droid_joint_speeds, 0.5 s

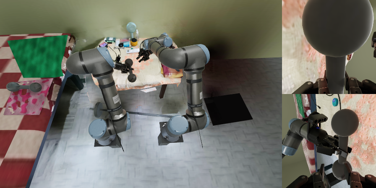R joints -79 -133 -73 -94 149 -25, 631 -26 616, -41 79 -45, 6 -46 -88, 44. L joints -74 -127 -102 -78 32 35, 591 43 520, -7 -90 -43, 6 -43 90, 33. Camera -199 -15 1469, 48 -2 -88, -5 -100 -1

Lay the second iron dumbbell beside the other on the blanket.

[0.00, 0.00, 0.00, 0.00, 0.00, 0.00, 0.49, 0.06, -0.07, 0.14, -0.59, -0.21, 0.59, 1.00]
